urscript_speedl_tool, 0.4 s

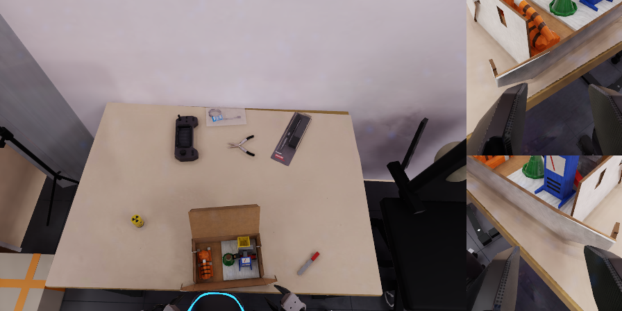R 143 1035 65, -67 43 61, 68 1 74, 44. L -127 1036 41, 56 43 71, 79 -2 -61, 43. Camera 1098, 1 87 48, 100 -2 0

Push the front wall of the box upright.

speedl(in_tool([-0.002, -0.002, 0.001, 0.00, 0.01, 0.00]), a=5) # right
rq_move(114) # right
speedl(in_tool([0.000, 0.001, 0.000, 0.00, 0.00, 0.00]), a=5) # left
rq_move(114) # left
